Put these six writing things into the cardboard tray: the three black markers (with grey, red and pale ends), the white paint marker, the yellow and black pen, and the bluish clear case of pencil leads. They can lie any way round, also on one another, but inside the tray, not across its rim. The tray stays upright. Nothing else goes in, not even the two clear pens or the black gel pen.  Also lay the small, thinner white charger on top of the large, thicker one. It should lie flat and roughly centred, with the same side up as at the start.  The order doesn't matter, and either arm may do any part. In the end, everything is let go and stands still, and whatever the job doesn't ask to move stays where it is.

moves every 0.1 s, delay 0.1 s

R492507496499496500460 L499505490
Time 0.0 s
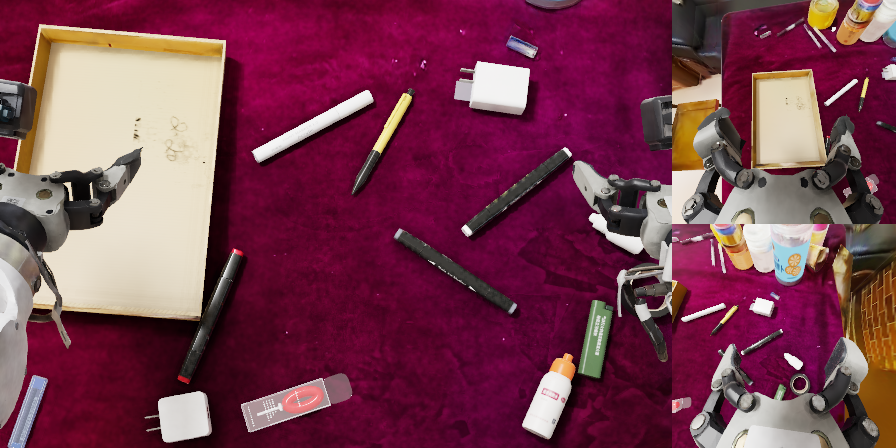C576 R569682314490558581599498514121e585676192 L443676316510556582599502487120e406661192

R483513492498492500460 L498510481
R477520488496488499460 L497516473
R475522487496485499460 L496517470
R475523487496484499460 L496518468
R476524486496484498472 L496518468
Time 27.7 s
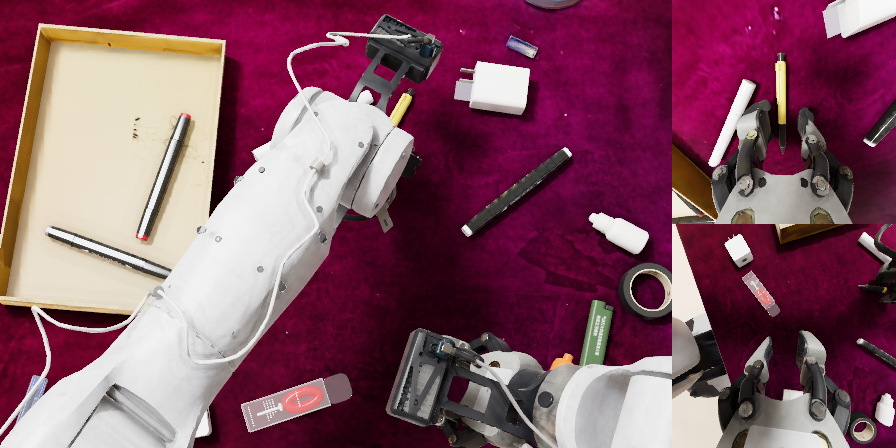C576 R521702265436574522532499595035e619657200 L516726332520591536588500452035e459653246

hold
L500501500500500500465
L500501500500500500465
L500501499500500500478
L500500500500500500492
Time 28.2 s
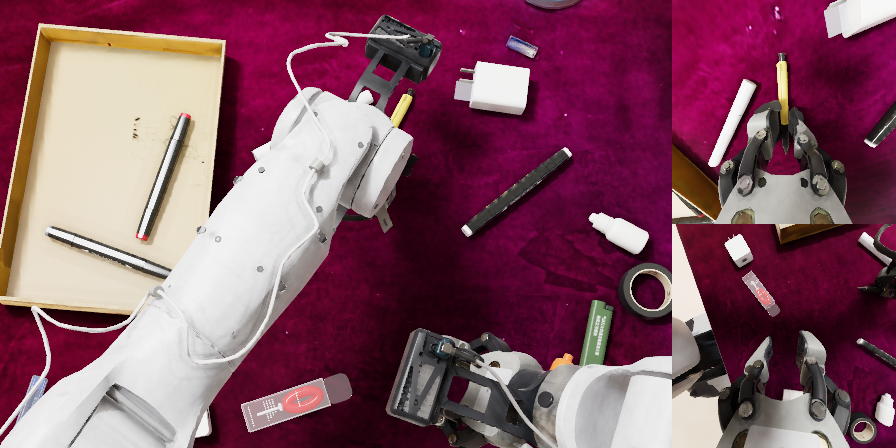C576 R521702265436574522532499595035e619657200 L516726332520591536588500452009e458653246

L500500500500500500492
L499500500500500500492
L494489501
L488477501500502500492
L477473504500504500492
L468476504500505500492
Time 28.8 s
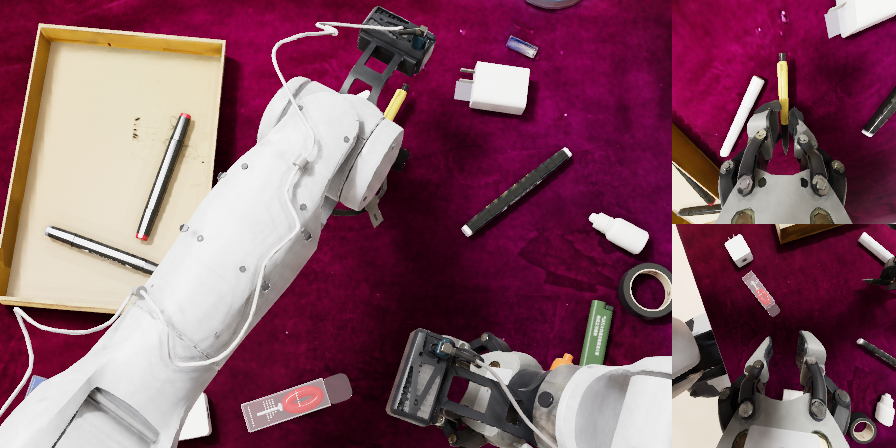C576 R521702265436574522532499595035e619657200 L511719332521592534586499449009e454654245

L463481504501504500492
L464485504501504500492
L478492502
L477492503500503500492
L472491501500505500492
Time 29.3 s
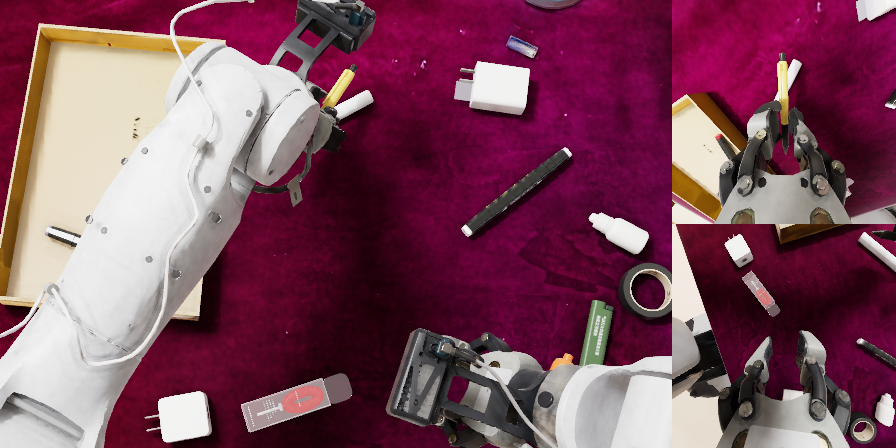C576 R521702265436574522532499595035e619657200 L497713333524591533582499443009e442655245

L475494503
L476495502500502500492
L472493501500505500492
L475495503e480494502
L477495503500502501492e480492502
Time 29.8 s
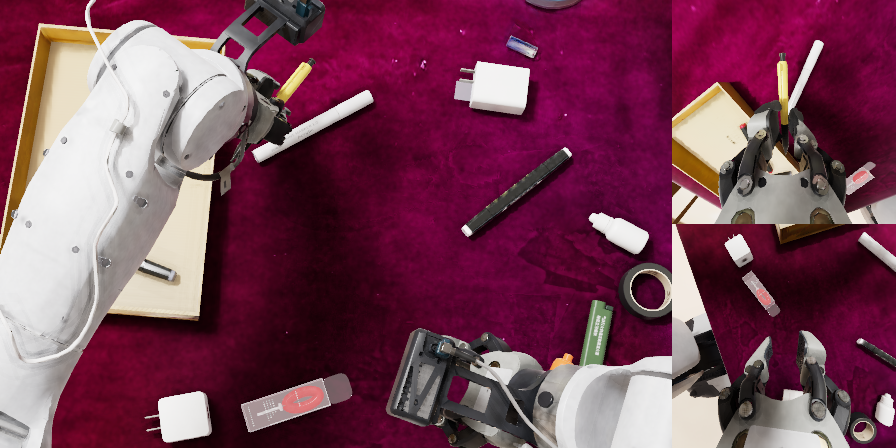C576 R521702265436574522532499595035e619657200 L483710335525591532580499439009e433654245

L471493503500504501492
L461493505500505501492
L462495505500505500492
L462498505501504501492
L461501505501504501492
